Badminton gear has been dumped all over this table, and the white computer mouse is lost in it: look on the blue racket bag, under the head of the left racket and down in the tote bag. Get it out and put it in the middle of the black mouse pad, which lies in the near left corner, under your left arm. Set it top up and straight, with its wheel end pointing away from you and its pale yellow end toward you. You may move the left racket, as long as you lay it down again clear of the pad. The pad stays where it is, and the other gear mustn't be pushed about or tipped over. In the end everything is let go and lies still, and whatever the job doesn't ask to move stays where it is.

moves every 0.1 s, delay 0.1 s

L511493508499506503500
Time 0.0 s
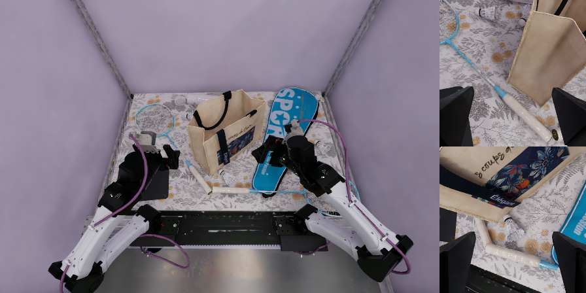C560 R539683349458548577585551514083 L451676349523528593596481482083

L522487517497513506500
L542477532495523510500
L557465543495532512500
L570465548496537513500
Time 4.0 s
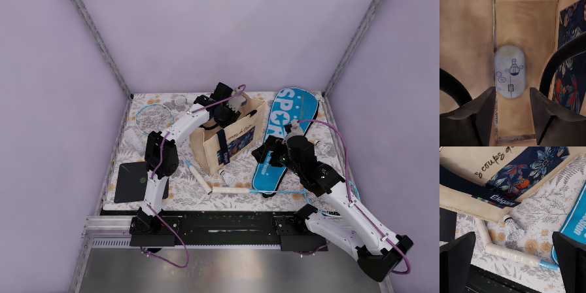C560 R539683349458548577585551514083 L509708397544583535564498423036

L495518501498497506500
L495514501498498505500
L495509500499498504500
L496506500500498503500
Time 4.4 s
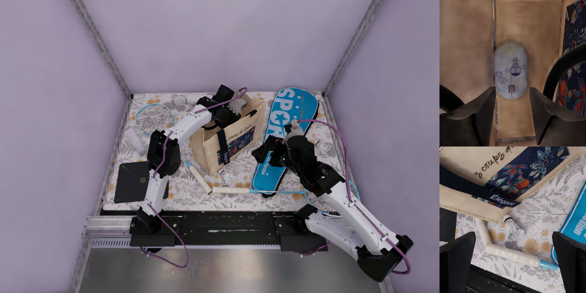C560 R539683349458548577585551514083 L509712397541585533565498424036

L496505501500498503500
L496505501500498503500
L496505500
L497505500
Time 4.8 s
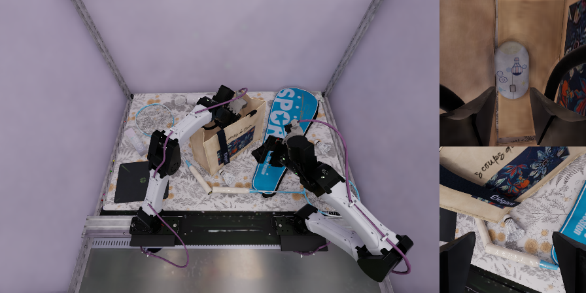C560 R539683349458548577585551514083 L508713397540585534565500424036

L498505499
L499504499
L499504498
L500503498
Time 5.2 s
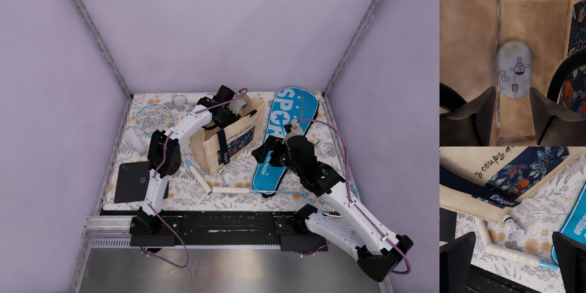C560 R539683349458548577585551514083 L508713398539586535566501425036

hold
hold
L500503499499500500508
L499505499499500500508
L499506498498500501506
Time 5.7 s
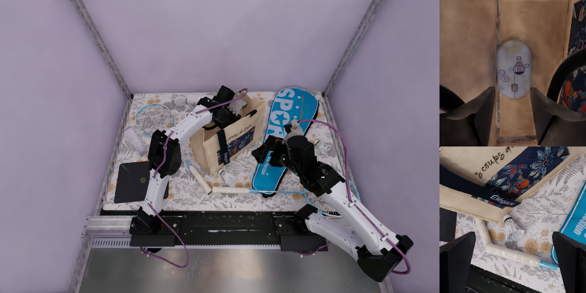C560 R539683349458548577585551514083 L508714398538586534566501425041

L499508498
L499508498498500501506
L500506498499500501506
L500503499499500500505
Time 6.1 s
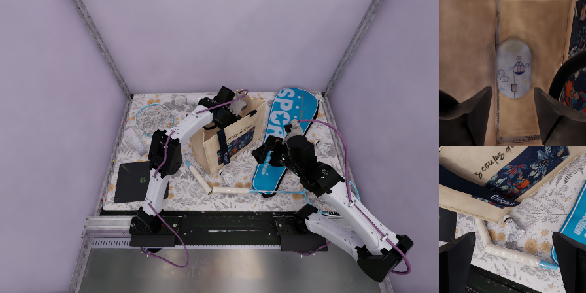C560 R539683349458548577585551514083 L508715397538586533566501425047

L499503499
L499502499
L499502499
L499502499
L499502499
L499502499
L499502499
hold
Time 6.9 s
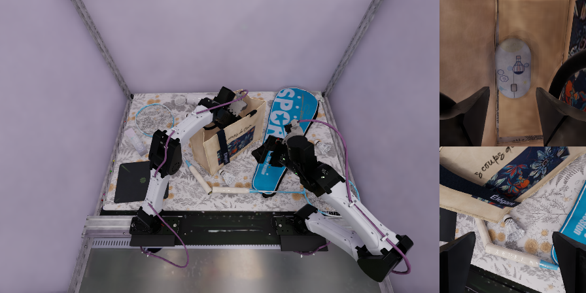C560 R539683349458548577585551514083 L508715397537587533566500424050

hold
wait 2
L501504499499500501510
L501509499499500501510
L501513499498500502508
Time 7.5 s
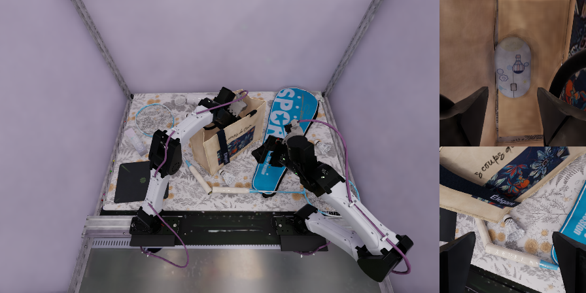C560 R539683349458548577585551514083 L507716397537587533566500425055

L500517498497500503500
L500518499497500503500
L500517499498500504500
L501514498498500503500
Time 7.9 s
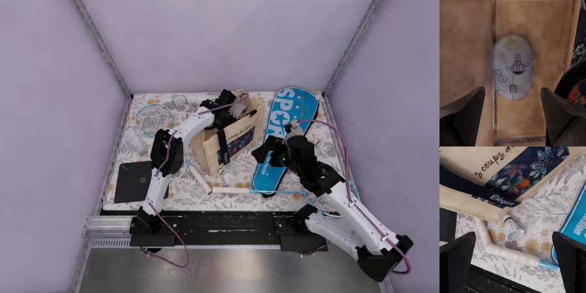C560 R539683349458548577585551514083 L507721396535589530566499425060

L500512498499500503500
L500508499
L500505499
L501503500
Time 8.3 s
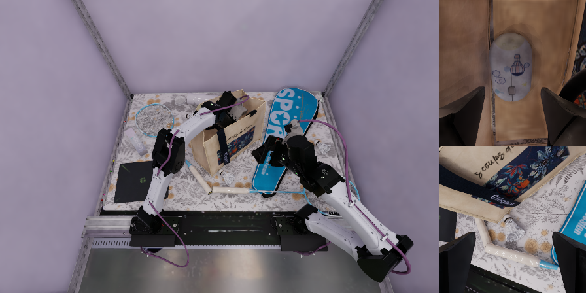C560 R539683349458548577585551514083 L507724396534590528566499425060

L501502500
L501502501
L501502501
L500502501
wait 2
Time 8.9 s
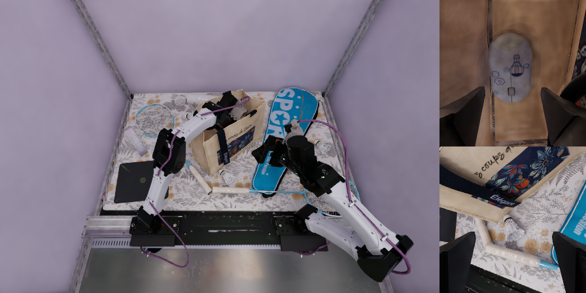C560 R539683349458548577585551514083 L507725395533590528566499424060

L500498501
hold
L501498501
hold
L500504500499500501500
L499510500498500502500
L499515500497499503500
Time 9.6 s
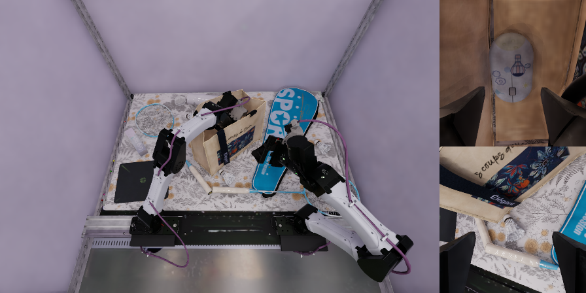C560 R539683349458548577585551514083 L507725396532591528566500425060

L498518499496499504500
L498515499496499504500
L499511500497499503500
L500502501
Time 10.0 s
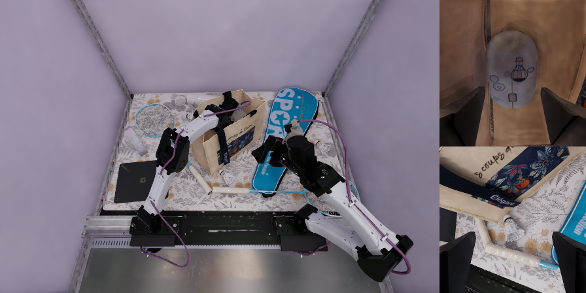C560 R539683349458548577585551514083 L506732395528593524566500425060

L501497501
L501494501
L501493501
L501493501
L501494501
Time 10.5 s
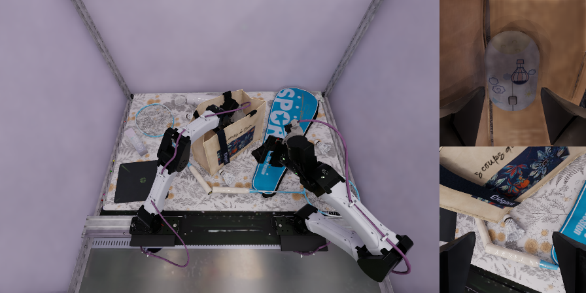C560 R539683349458548577585551514083 L506733395527594523567500425060

L501496501
L500498500
hold
hold
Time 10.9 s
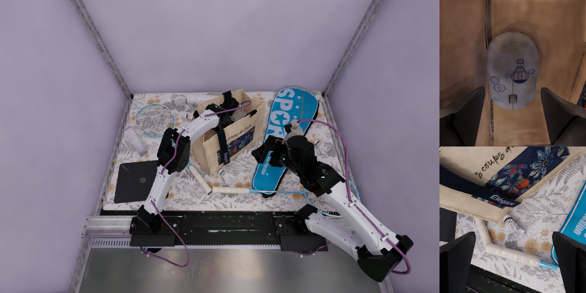C560 R539683349458548577585551514083 L506732395527593524567500425060

hold
L500505500499500501508
L500510500498500501508
L499515500498500502506
L499519499497500502500
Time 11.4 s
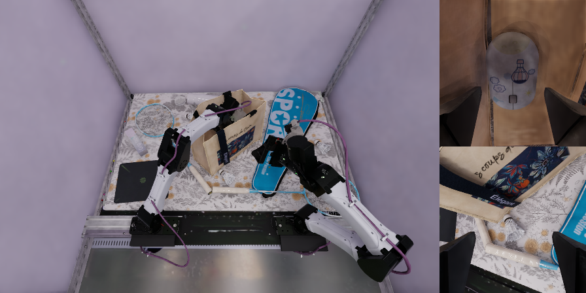C560 R539683349458548577585551514083 L506733395527594523567500425067

L498519498497500502500
L498519499497500502500
L498518500497499502500
L498518501498499502500
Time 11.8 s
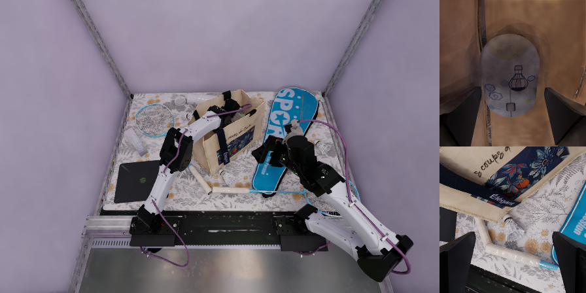C560 R539683349458548577585551514083 L506737394525595520566499425067

L498513502
L498508502
L498505503
L498504503
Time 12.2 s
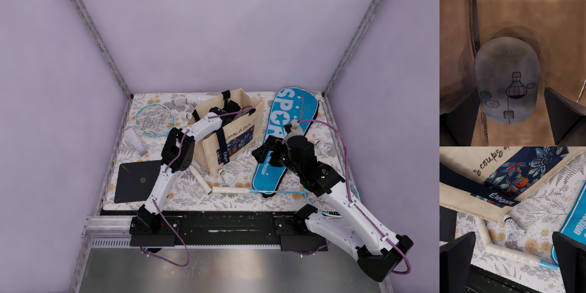C560 R539683349458548577585551514083 L506740394523595519567498425067

L498504502
L499504502
L499504502
L499504502
L499504502
L500504501
L500503500
L500502499
hold
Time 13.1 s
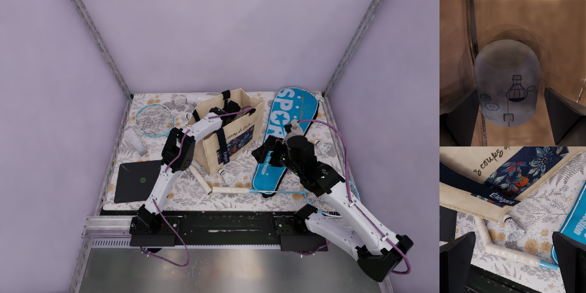C560 R539683349458548577585551514083 L506741394524595519567498426067

L499502499
hold
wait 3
L499501499
hold
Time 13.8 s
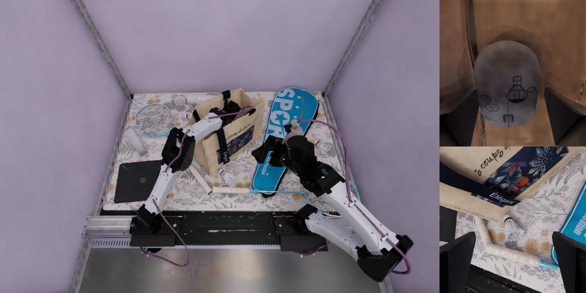C560 R539683349458548577585551514083 L507741394524595519567498426067

hold
L499500498499500500460
L499500499499500500460
L499500498499501500460
L499500499499501500460
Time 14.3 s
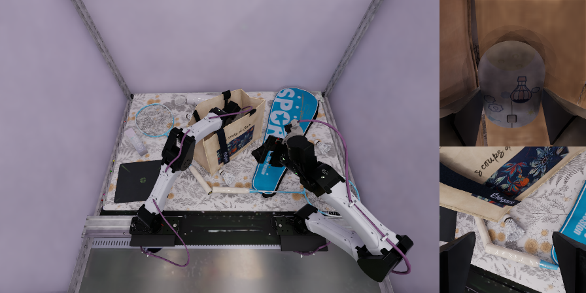C560 R539683349458548577585551514083 L506741394523595520567499426059

L500500498499500500460
L500491499500500499490
L499481500501501497490
L499471502503501495490
L500461502504501494490
L500447504507501491490
L502433507510501488490
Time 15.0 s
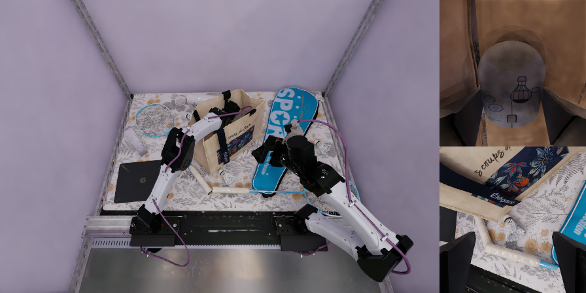C560 R539683349458548577585551514083 L506741394524595519567498426059

L504420510513502486490
L506413514516502484490
L504415514516502485490
L503418512516502485490
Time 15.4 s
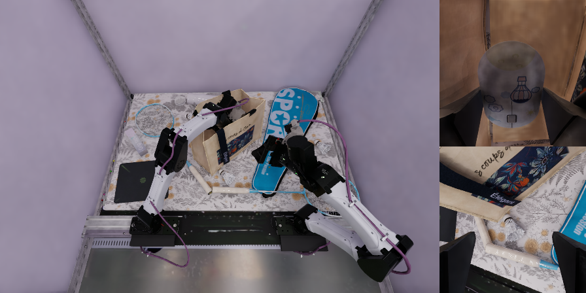C560 R539683349458548577585551514083 L505727396531592525567498426059

L500421511516502486490
L499421511516502486490
L498424509515502486490
L497427507515503486490
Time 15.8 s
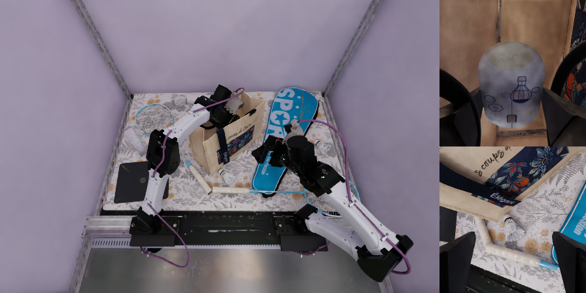C560 R539683349458548577585551514083 L504712398538586533567498426059

L499436505513503488490
L500444503512503489490
L502455502511503491490
L504463502509502492490
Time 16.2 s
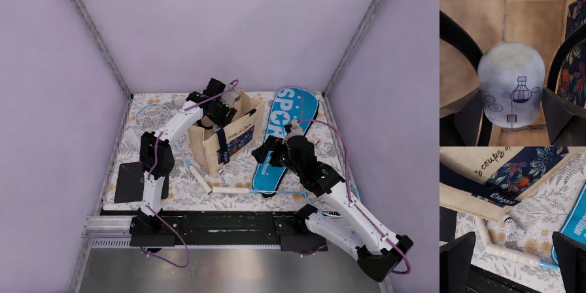C560 R539683349458548577585551514083 L502703399544582537567498426059

L504467503509502493490
L504467504509502494490
L504467504509502494490
L504466504509502494490
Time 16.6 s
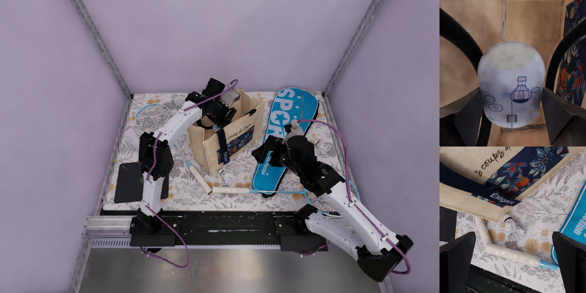C560 R539683349458548577585551514083 L502702398544581538567498426059

L503468504508502494490
L503474503507501495490
L502484503504501497490
L501496503
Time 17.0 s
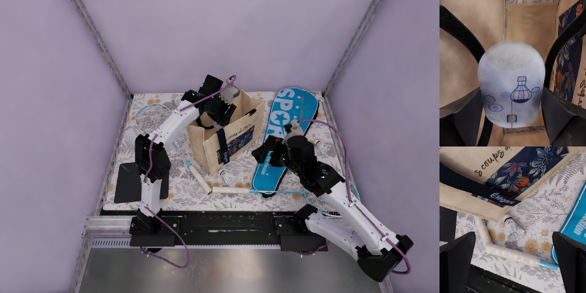C560 R539683349458548577585551514083 L503694399549576542566500425059

L501504502
L500505502
L500505502
L501505502
L501506501
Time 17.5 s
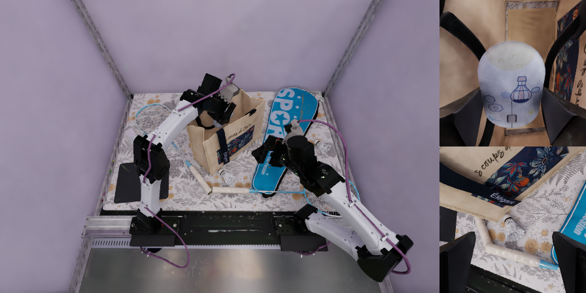C560 R539683349458548577585551514083 L503692399550575544565500424059

L500508500
L500510500
L500508499
L499505499
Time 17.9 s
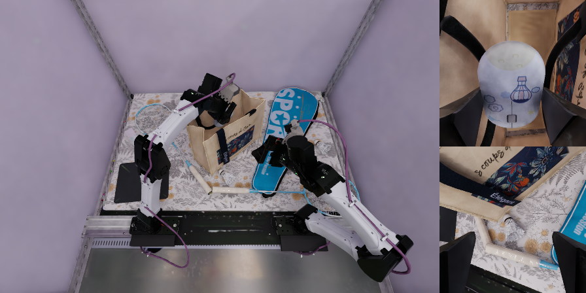C560 R539683349458548577585551514083 L504693400550575543565500424059

L499501498
L499498499
L499498499
L499498499
L500497499
L500497499
L500498499
L500497500
L500497500
L500497500
L495484498503500497490
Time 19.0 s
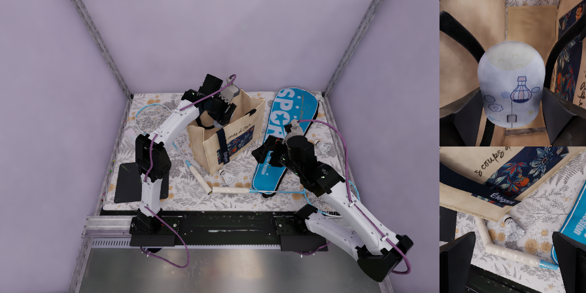C560 R539683349458548577585551514083 L503694399549576542565500424059

L491471496505500495490
L482449491508499491490
L475431487511499487490
L463427478512496487490
L455432472511493488490
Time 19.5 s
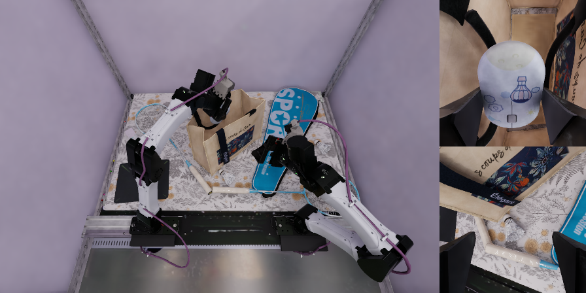C560 R539683349458548577585551514083 L498681398553569548567500426059

L445452466507487492490
L439468465504481494490
L432489465499471497490
L426503466495462500490
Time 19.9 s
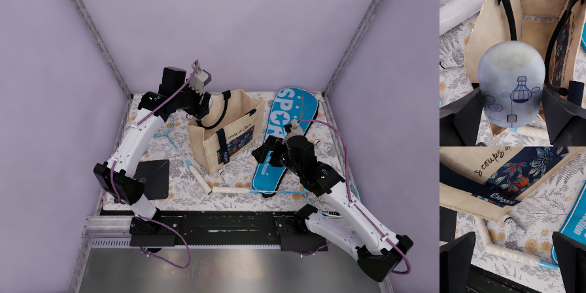C560 R539683349458548577585551514083 L481662387552559562575502434059

L421514466492454501490
L418521466490450502490
L417529466488445502490
L417535467486441502490
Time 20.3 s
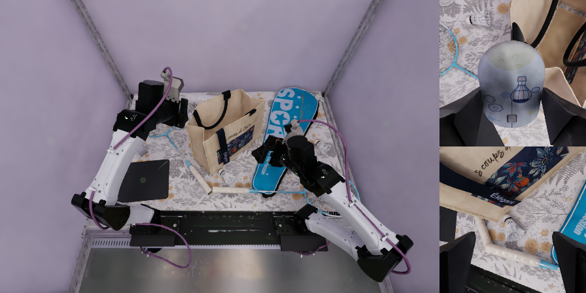C560 R539683349458548577585551514083 L459661375527560575594500466059

L426544470484439500490
L434553472483437499490
L444562475482437498490
L451565476482437497490
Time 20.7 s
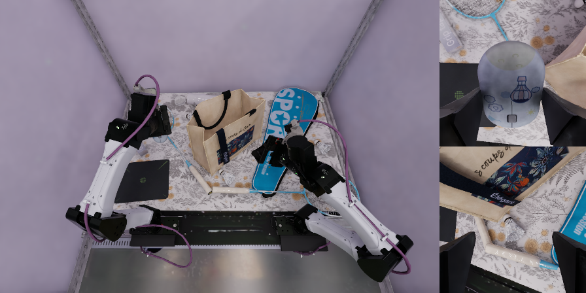C560 R539683349458548577585551514083 L440669367489570571598498518059

L456567478483436495490
L458568477484436494490
L459567475487437493490
L460564472488437492490
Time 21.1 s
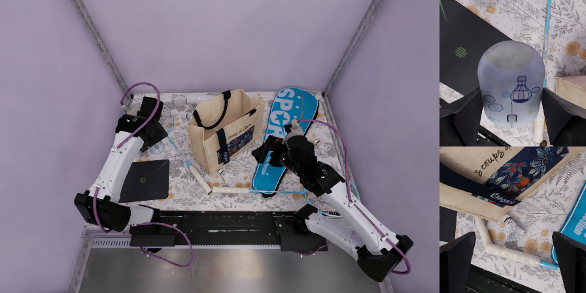C560 R539683349458548577585551514083 L429686362462582543573498568059

L462563472490438491490
L464563471491439490490
L468568470493442488490
L470571469494444487490
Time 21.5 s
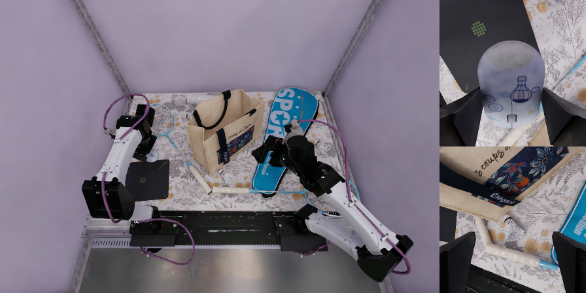C560 R539683349458548577585551514083 L418702356456589512523498597059

L473572473497454489490
L475571478498463491490
L480563483499475494490
L483555488499482496490
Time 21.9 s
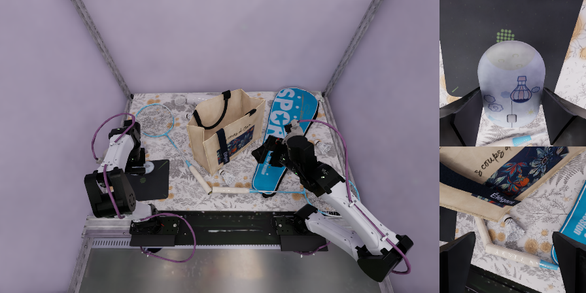C560 R539683349458548577585551514083 L408721348466594491477501597059

L488542491499488498490
L492533491498492499490
L496523490497495499490
L499517487496497499490
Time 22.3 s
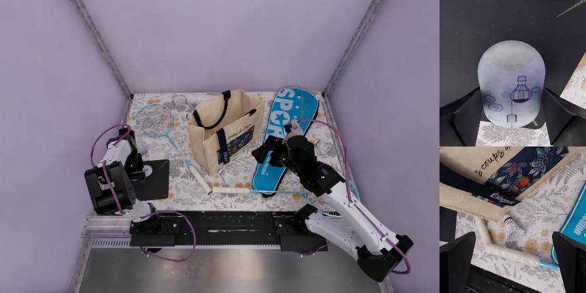C560 R539683349458548577585551514083 L404731348470595491466498594059

L501514485494497499490
L503514483493498499490
L503513482492498499490
L503513481492498499490
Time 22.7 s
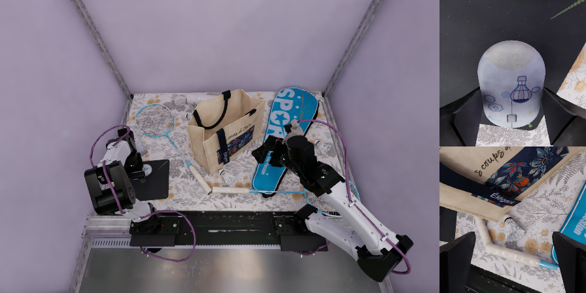C560 R539683349458548577585551514083 L403732349470595493465496593059

L503512482492498500490
L501507487494499500490
L499502493497499501490
L498500496
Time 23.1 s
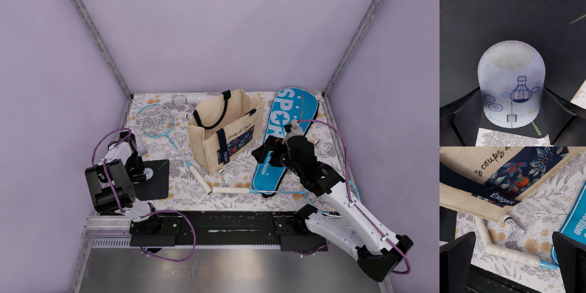C560 R539683349458548577585551514083 L404735346471595488463500593059

L498499496
L498499497
L499499497
hold
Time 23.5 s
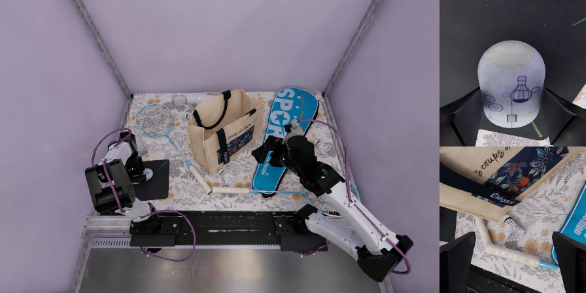C560 R539683349458548577585551514083 L404735345471595487463501593059

hold
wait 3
L500506501
L499513500
L499517501
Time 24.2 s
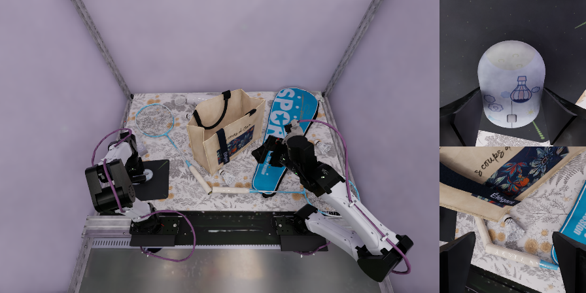C560 R539683349458548577585551514083 L404736344470594486463502593059

L498517504
L497514507
L497512508
L497508508
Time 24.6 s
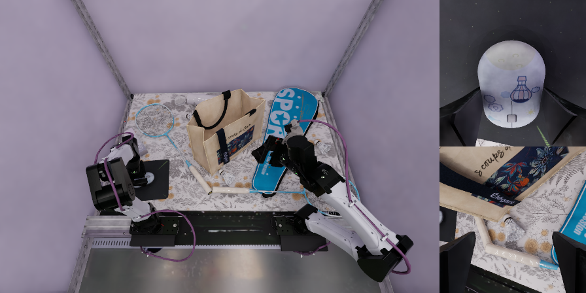C560 R539683349458548577585551514083 L405740343471594485463504593059

L497506507
L497504506
L498503505
L498503504
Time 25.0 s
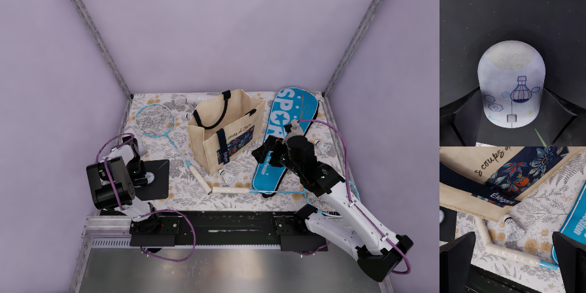C560 R539683349458548577585551514083 L404741343471594485463503593059

L498503504
L499503504500501500525
L499502503500501500525
L499502503500500500524
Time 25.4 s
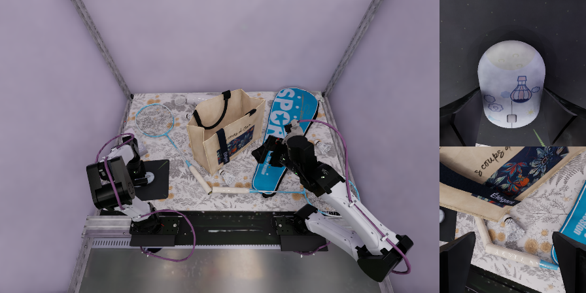C560 R539683349458548577585551514083 L404741344470594486463503593070

L499499502
L499498502
L499498502
L499498502
L500484502502500497500
L500470502503500494500
L500459503504514492500
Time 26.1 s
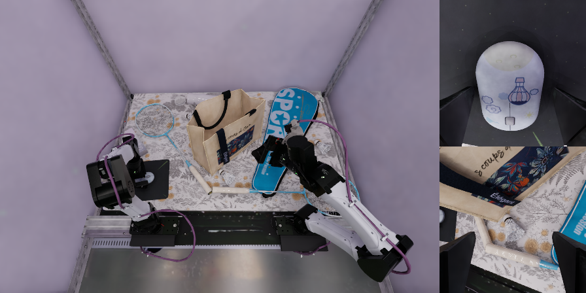C560 R539683349458548577585551514083 L403741344471594485462503593083

L504452503504528491500
L509465500501548493500
L511479498498561495500
L511491498497571497500
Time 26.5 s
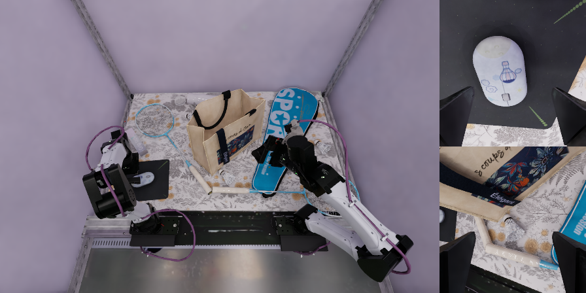C560 R539683349458548577585551514083 L401730346472596496484500599083

L510496499497575498500
L509499501499578498500
L508500502500579497500
L507501504499579496500
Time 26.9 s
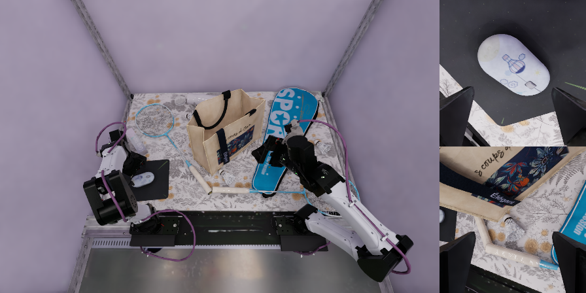C560 R539683349458548577585551514083 L403729344476597508548504588083

L506501505499579494500
L507502505497580494500
L507503506495580493500
L507502507493580495500
